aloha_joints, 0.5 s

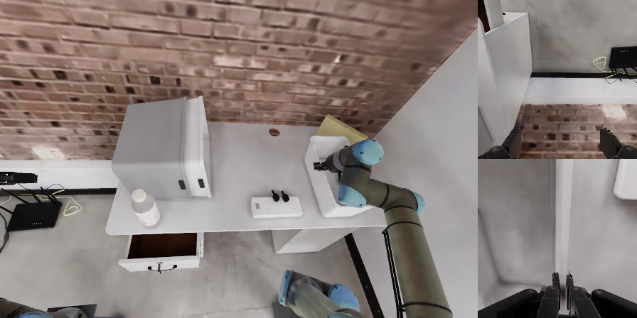R joints 69 -110 115 -121 -86 -20, 474 -496 142, 42 -8 -90, 1 100 -9, 8. L joints 73 -127 112 -104 -82 -16, 377 533 228, 49 0 -87, -1 100 -1, 88. Camera 0 -4 850, 58 -16 -80, -9 -99 13
[1.266, -2.209, 1.957, -1.823, -1.435, -0.271, 1.00, 1.202, -1.923, 2.004, -2.105, -1.505, -0.356, 0.09]

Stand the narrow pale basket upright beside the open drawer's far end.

[1.266, -2.209, 1.957, -1.823, -1.435, -0.271, 1.00, 1.187, -1.921, 2.007, -2.102, -1.476, -0.360, 0.71]
